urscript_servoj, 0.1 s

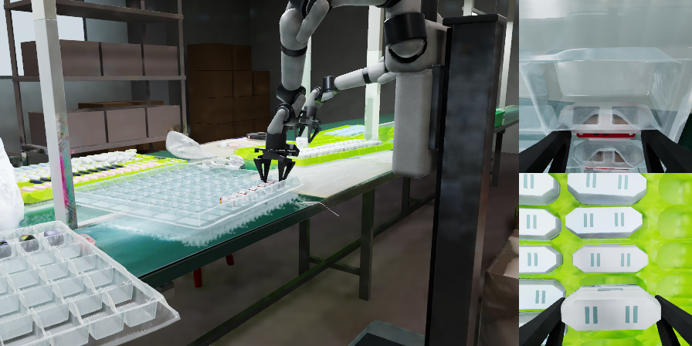R joints -46 41 -40 -63 -3 8 -72, 549 -286 59, 5 34 -94, 98 -17 -1, 65. L joints -79 59 -111 -110 19 43 -30, 288 281 22, -1 15 -99, -100 -9 -1, 53. Camera -451 1287 304, 60 -77 -20, -79 -61 -1
servoj([-0.8104, 0.7183, -0.6969, -1.1029, -0.0598, 0.1441, -1.2638]) # right
rq_move(72) # right
servoj([-1.3810, 1.0232, -1.9326, -1.9218, 0.3391, 0.7500, -0.5229]) # left
rq_move(104) # left

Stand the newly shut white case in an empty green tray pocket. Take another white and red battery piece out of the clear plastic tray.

rq_move(85) # right
servoj([-1.3867, 1.0357, -1.9436, -1.9116, 0.3309, 0.7463, -0.5296]) # left
rq_move(102) # left
